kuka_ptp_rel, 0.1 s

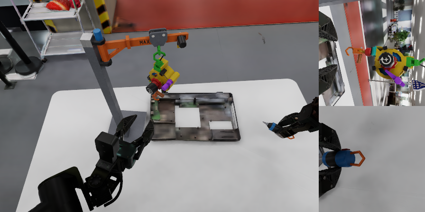R joints -83 -55 104 -58 132 -20 -54, 548 -409 83, 19 37 -91, -83 56 6, 32. L joints -17 53 -43 -130 52 15 36, 509 85 239, 91 -36 -21, -36 -93 0, 47. Camera 144 -2 845, 56 5 -82, 1 -100 -5

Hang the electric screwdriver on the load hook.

R: PTP_REL {A1 0.42, A2 -0.14, A3 -1.09, A4 -0.38, A5 -3.12, A6 -2.75, A7 1.23}
R: GRIP(0.0)
L: GRIP(48.1)
